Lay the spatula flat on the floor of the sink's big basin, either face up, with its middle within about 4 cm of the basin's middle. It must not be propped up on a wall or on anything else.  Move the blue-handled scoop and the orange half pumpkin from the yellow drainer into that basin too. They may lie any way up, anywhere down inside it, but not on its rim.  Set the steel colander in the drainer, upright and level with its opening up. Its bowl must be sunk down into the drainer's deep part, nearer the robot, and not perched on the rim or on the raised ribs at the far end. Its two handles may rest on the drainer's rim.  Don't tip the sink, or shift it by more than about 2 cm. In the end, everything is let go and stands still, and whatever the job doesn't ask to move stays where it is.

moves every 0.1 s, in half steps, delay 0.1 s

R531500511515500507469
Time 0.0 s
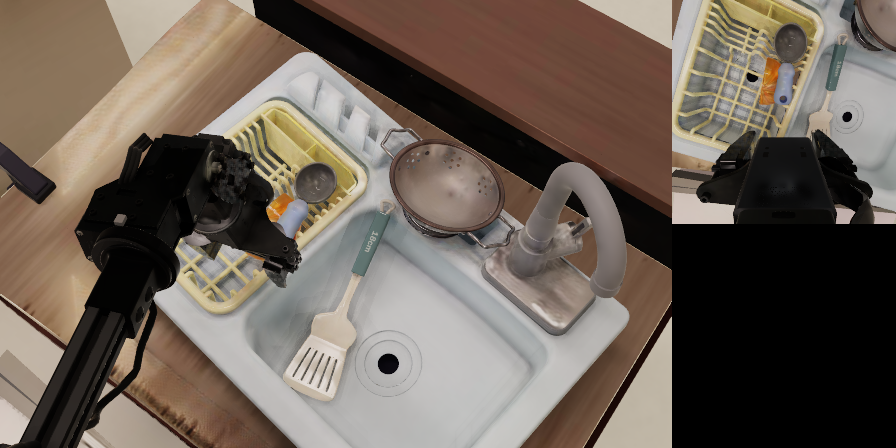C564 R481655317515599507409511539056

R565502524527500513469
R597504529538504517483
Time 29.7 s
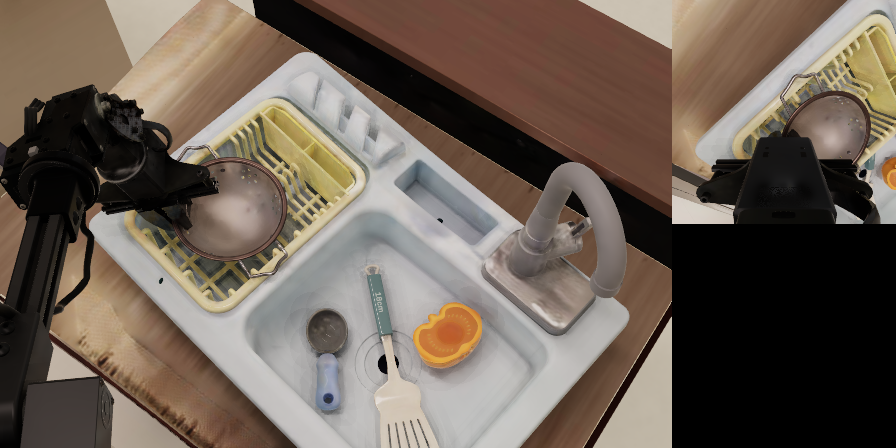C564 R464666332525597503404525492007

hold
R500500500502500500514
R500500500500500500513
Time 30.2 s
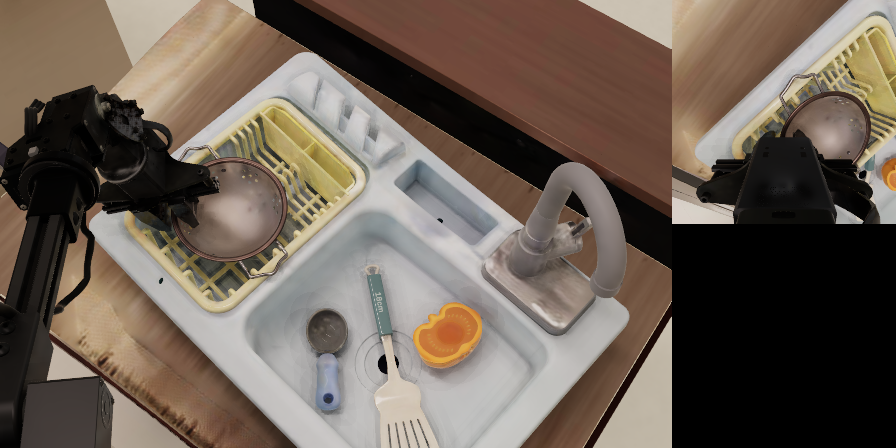C564 R464666332526597503404526492019

hold
hold
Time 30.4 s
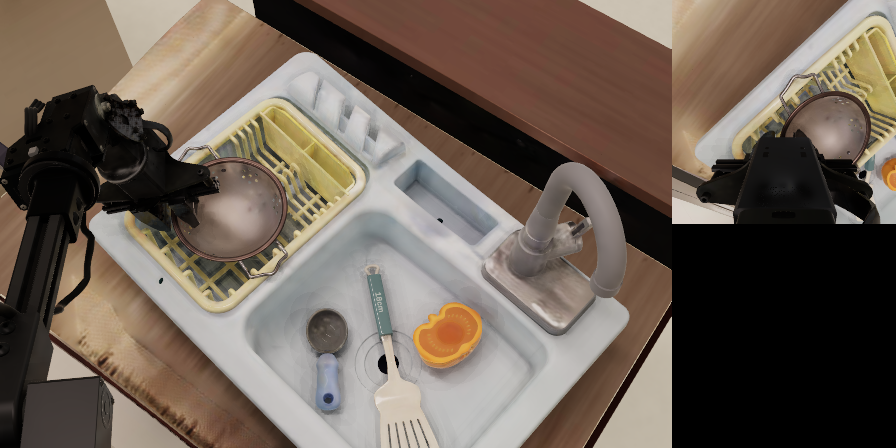C564 R464666332526597503404526492019

R494480499
R490456499
R484436498
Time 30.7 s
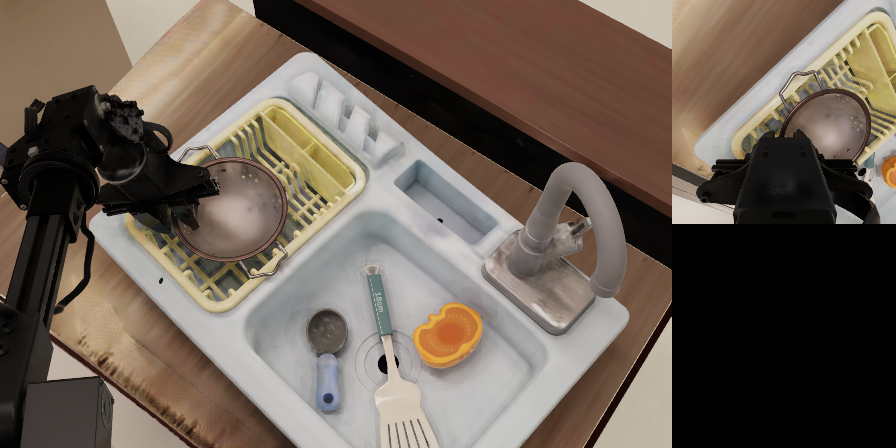C564 R464664331526596500404526492019

R474420500
R482448502
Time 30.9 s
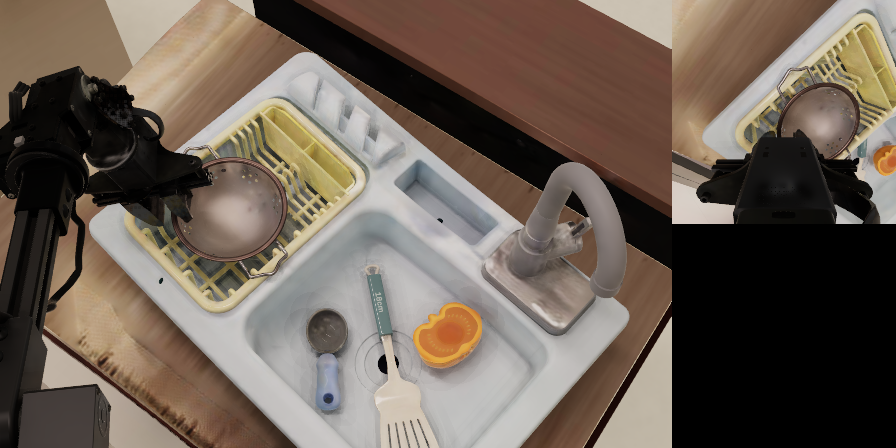C564 R463656331527596500404527492019

R490482503
R496496498
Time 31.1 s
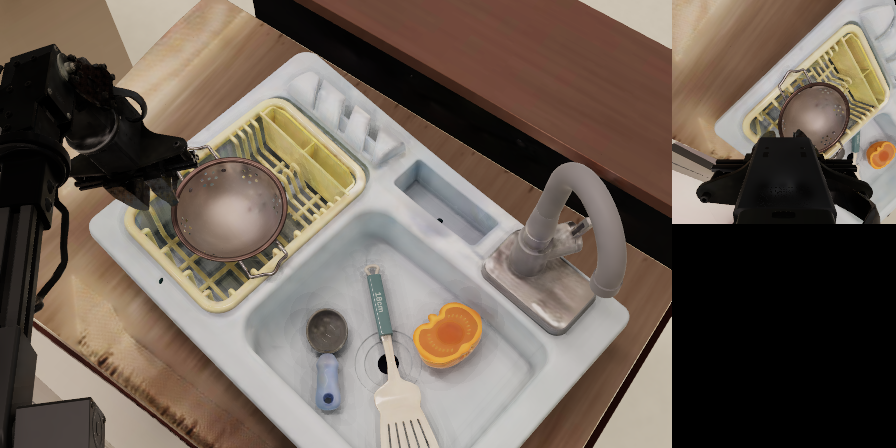C564 R462654331527596502404527492019

R496498498
R496498498
R496498498
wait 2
